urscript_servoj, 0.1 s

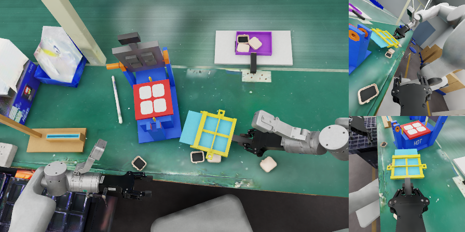R joints 0 100 -50 -120 58 -9 14, 303 -239 80, 45 61 -65, 81 -58 1, 20. L joints -30 49 58 -82 -50 20 -79, 267 80 92, -35 -91 -22, -76 14 63, 55. Camera 142 -60 857, 37 0 -93, -31 -94 -12
servoj([0.0026, 1.7461, -0.8744, -2.0939, 1.0049, -0.1616, 0.2375]) # right
rq_move(183) # right
servoj([-0.5174, 0.8590, 1.0099, -1.4316, -0.8810, 0.3419, -1.3805]) # left
rq_move(57) # left

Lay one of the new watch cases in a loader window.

servoj([-0.0055, 1.6757, -0.9001, -2.1554, 1.0796, -0.0900, -0.0166]) # right
rq_move(255) # right
servoj([-0.7924, 0.8386, 1.3016, -1.3403, -0.8942, 0.1103, -1.3899]) # left
rq_move(55) # left
